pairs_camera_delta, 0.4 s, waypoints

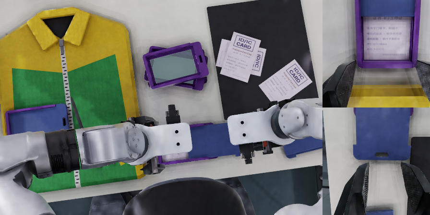R 158 49 973, -39 19 90, -14 -98 14, 36. L -2 71 969, 34 10 93, 13 98 -15, 66. Camera 987, 0 -15 -99

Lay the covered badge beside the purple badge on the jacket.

R: position x=-21 y=+4 z=+3 rotation rx=-0.1 ry=+0.7 rz=+0.6 grip=-1 | L: position x=-1 y=+0 z=+1 rotation rx=+0.0 ry=-0.3 rz=+0.0 grip=-14
